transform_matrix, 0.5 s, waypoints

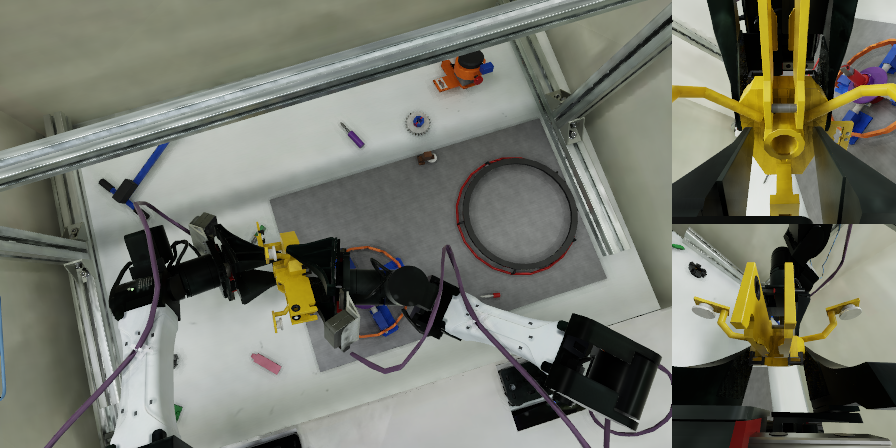R 319 115 199, 30 95 1, 57 -19 80, 70. L 334 147 196, 11 -94 -32, -57 21 -79, 50. Camera 233 70 956, 18 -5 -98, -28 -96 0
right matrix: -0.763 0.572 0.301 0.319 0.235 -0.188 0.954 0.115 0.602 0.798 0.008 0.199; gripper: 0.070
left matrix: -0.813 -0.572 0.108 0.334 -0.271 0.208 -0.940 0.147 0.515 -0.794 -0.324 0.196; gripper: 0.050

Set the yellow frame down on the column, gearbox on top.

right matrix: -0.766 0.564 0.308 0.321 0.238 -0.196 0.951 0.114 0.597 0.802 0.016 0.201; gripper: 0.029
left matrix: -0.811 -0.575 0.110 0.331 -0.275 0.207 -0.939 0.180 0.517 -0.791 -0.325 0.207
